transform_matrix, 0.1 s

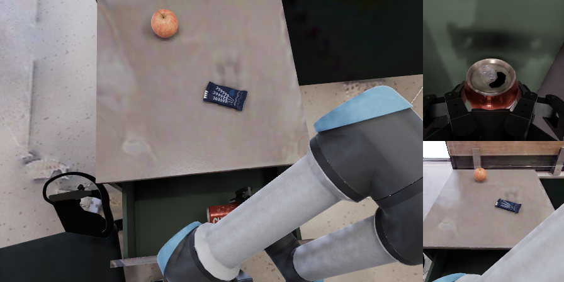R 245 -71 -187, 3 49 -87, -100 6 -1, 63. Camera 154 18 889, 30 -5 -95, -16 -99 0
matrix: -0.046 -0.998 0.033 0.245 -0.868 0.056 0.493 -0.071 -0.494 -0.006 -0.869 -0.187; gripper: 0.063

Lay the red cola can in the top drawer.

matrix: -0.046 -0.998 0.032 0.245 -0.868 0.056 0.494 -0.071 -0.495 -0.005 -0.869 -0.192
